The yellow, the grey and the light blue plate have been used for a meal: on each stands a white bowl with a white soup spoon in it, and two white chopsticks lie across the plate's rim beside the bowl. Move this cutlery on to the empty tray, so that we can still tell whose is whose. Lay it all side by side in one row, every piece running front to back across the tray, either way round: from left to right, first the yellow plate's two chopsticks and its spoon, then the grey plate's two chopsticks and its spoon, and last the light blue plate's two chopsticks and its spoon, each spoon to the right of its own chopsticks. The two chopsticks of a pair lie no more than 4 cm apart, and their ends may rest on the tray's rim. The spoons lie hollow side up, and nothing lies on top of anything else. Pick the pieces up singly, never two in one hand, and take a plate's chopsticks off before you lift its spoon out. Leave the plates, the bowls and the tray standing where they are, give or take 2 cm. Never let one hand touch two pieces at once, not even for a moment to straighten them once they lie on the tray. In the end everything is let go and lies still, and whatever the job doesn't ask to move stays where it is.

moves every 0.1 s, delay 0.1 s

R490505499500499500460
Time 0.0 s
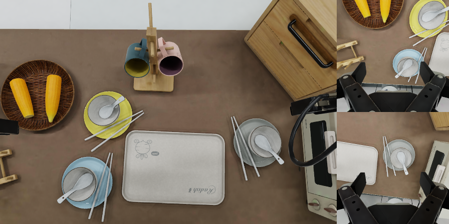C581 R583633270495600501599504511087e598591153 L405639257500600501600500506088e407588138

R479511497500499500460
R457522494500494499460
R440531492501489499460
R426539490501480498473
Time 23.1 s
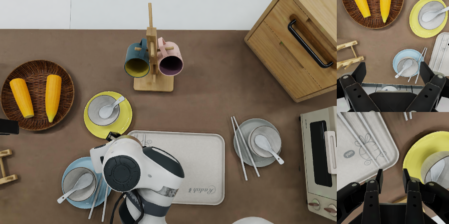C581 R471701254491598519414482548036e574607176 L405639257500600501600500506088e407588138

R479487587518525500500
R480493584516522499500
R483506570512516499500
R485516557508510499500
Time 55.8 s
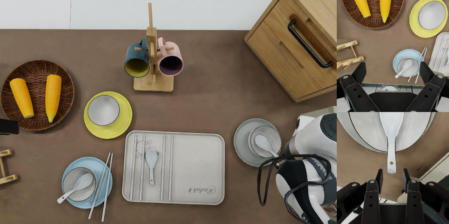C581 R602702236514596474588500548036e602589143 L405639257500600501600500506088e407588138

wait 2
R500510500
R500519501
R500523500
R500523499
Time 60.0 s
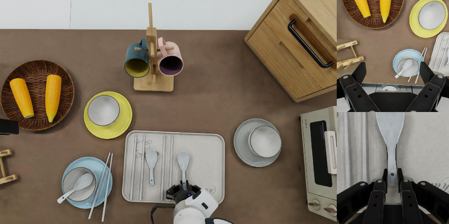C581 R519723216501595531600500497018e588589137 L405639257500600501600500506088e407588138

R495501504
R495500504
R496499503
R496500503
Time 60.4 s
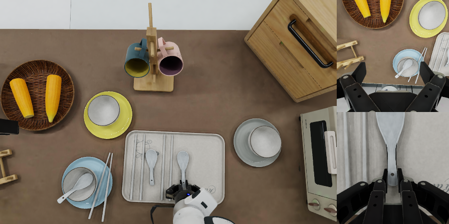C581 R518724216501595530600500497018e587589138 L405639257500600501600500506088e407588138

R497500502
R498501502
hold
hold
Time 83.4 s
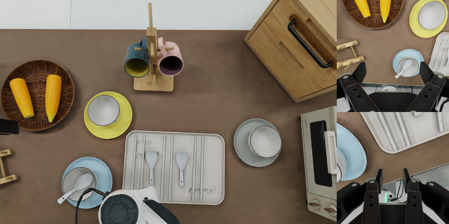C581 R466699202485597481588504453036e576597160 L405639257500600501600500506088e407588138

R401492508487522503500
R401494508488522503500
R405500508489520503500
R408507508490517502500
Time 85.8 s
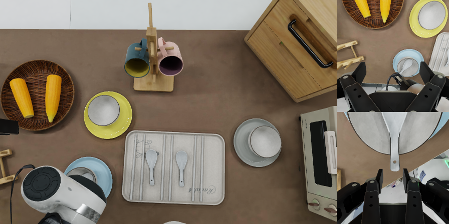C581 R413703205469591472567500426036e543632176 L405639257500600501600500506088e407588138

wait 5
R501510499
R501520499
R500523500
R498523501
R496516502
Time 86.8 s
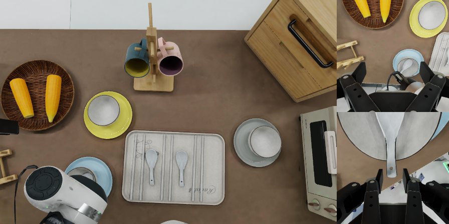C581 R414707204471591471567498426036e543633176 L405639257500600501600500506088e407588138

R495509503
R495503503501500503500
R495500503502500503500
R496499503501500503464
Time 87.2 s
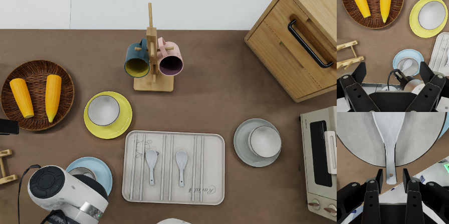C581 R414710204471591471567497425036e543633177 L405639257500600501600500506088e407588138

R496499503501499502464
R497499502501499502465
R497499502501499502482
R497487502501499502482
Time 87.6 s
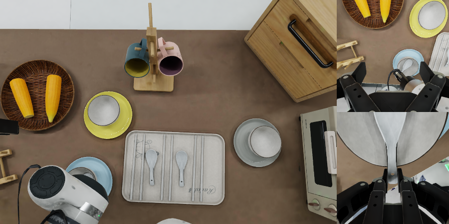C581 R414710204470591471566498425018e543633177 L405639257500600501600500506088e407588138

R498475502501499502482
R504454502
R510437501501498501490
R530437501502495499490
R547444502502493498490
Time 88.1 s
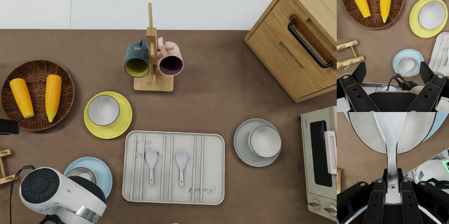C581 R414702205470591472567500426018e544631176 L405639257500600501600500506088e407588138

R569467503503489496490
R586488501504485495490
R597504499505482495490
R602512496506481494490
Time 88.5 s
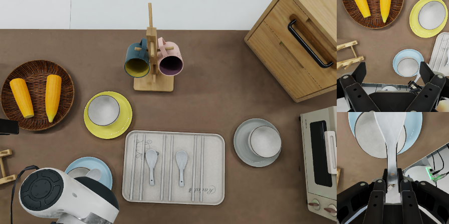C581 R432688209478594475574500433018e555617173 L405639257500600501600500506088e407588138

R604514494507481495490
R602514492507481496490
R600513493508482498490
R599513494509482499490
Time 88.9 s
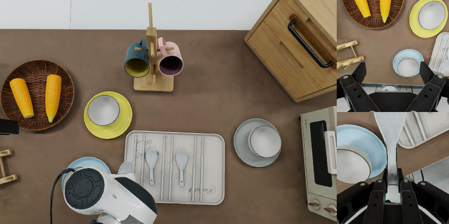C581 R461693211490597478585497448018e569603167 L405639257500600501600500506088e407588138

R598513495510482499490
R597513496510481500490
R596512497511481500490
R595511498511481501490
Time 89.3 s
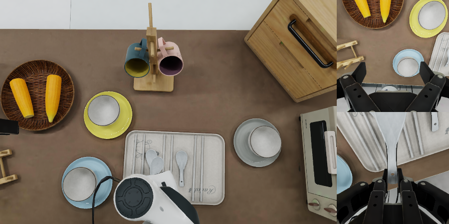C581 R490697213499599485593496464018e581593153 L405639257500600501600500506088e407588138

R594511498512481502490
R593511498512481502490
R591514499512482503490
R589517499512482503490
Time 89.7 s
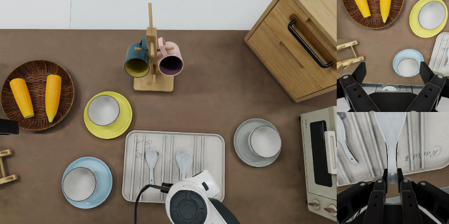C581 R518702214503600494598496480018e590589136 L405639257500600501600500506088e407588138

R576524499510485503490
R564530499508488503490
R541533499506492503490
R524533501504494502490
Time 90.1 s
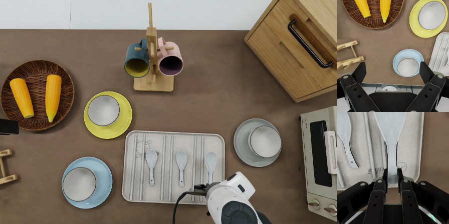C581 R542710214502600502600498491018e596588123 L405639257500600501600500506088e407588138

R510528502503495502490
R502524504503495502490
R498520506503496501490
R497518507502496501490
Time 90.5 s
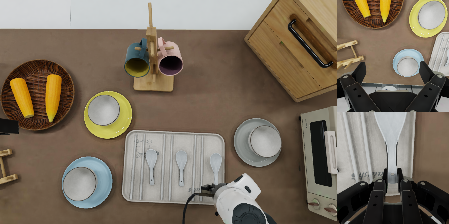C581 R547718213501600503600499492018e596588124 L405639257500600501600500506088e407588138

R497515508502496501490
R497514508502496500490
R497510507502496500490
R496507507502497500490
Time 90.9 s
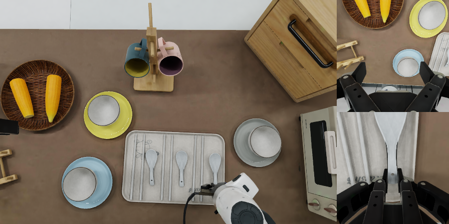C581 R547723213501600503600499493018e595588127 L405639257500600501600500506088e407588138

R496503507502497501490
R496501507503497501490
R496501507503497501490
R496501507503497500490
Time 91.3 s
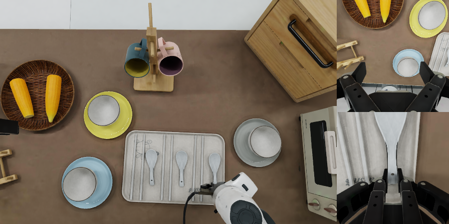C581 R547724213501600503600499493018e595588128 L405639257500600501600500506088e407588138

R498501505502497500490
R499501503
R499501502
hold
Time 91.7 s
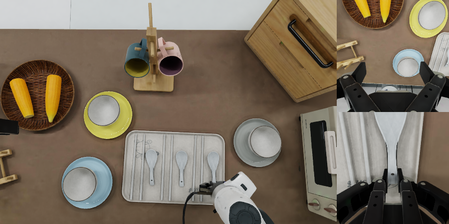C581 R546724215500600505600500495018e594588129 L405639257500600501600500506088e407588138

hold
hold
hold
hold
R500499500500500500514
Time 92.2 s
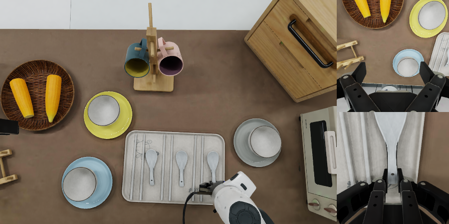C581 R546724215500600506600500496018e594588129 L405639257500600501600500506088e407588138

R500499500500500500511
R500499500500500500511
hold
hold
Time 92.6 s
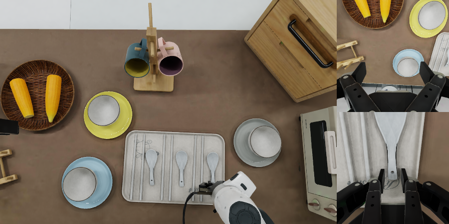C581 R546724215500600506600500496029e594588129 L405639257500600501600500506088e407588138

hold
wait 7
R501489501
R501478501
R515460507499501500540
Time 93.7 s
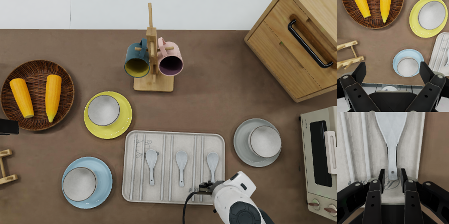C581 R546723215500600506600500496029e594588128 L405639257500600501600500506088e407588138

R529446512498501500540
R547439520498501501540
R558438525497501501540
R565442527496501501530
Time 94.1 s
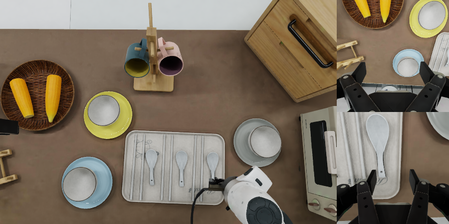C581 R555709221501600506600499496063e598588120 L405639257500600501600500506088e407588138

R567446529496500501517
R567449530496500501505
R567451531496499500500
R560457529496499500500
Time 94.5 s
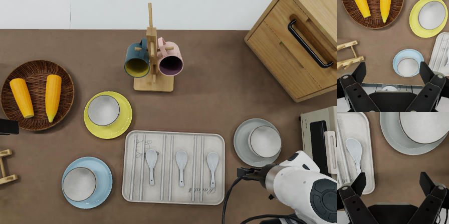C581 R576692231500600504600500495087e600589115 L405639257500600501600500506088e407588138

R553462527495499500500
R537473521495499500500
R526483517496499500500
R513494512496499500500
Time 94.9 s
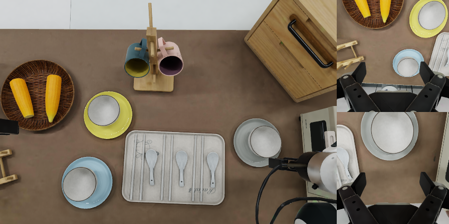C581 R592679238500600503600500495087e601589117 L405639257500600501600500506088e407588138

R505500507497500500500
R501502503497500499500
R500503501497500499500
R500502501
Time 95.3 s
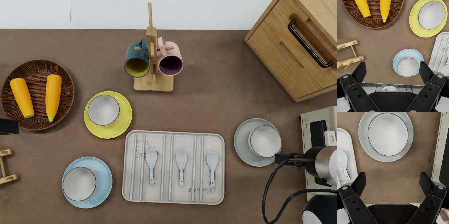C581 R595678240500600502600500495087e602589120 L405639257500600501600500506088e407588138

R499502501
R499502501
R499502501
hold
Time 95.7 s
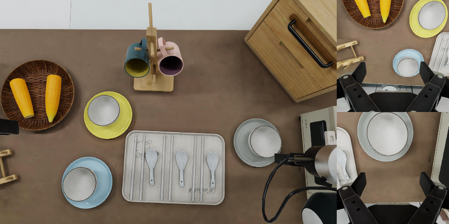C581 R595678240500600501600500495087e601588121 L405639257500600501600500506088e407588138

hold
hold
hold
hold
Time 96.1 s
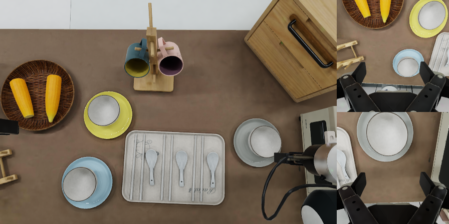C581 R595678240500600500600500496087e601588122 L405639257500600501600500506088e407588138

hold
hold
hold
hold
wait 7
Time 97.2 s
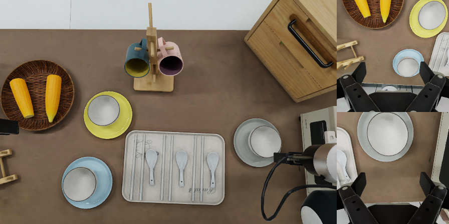C581 R595678240500600500600500495087e601588122 L405639257500600501600500506088e407588138

done
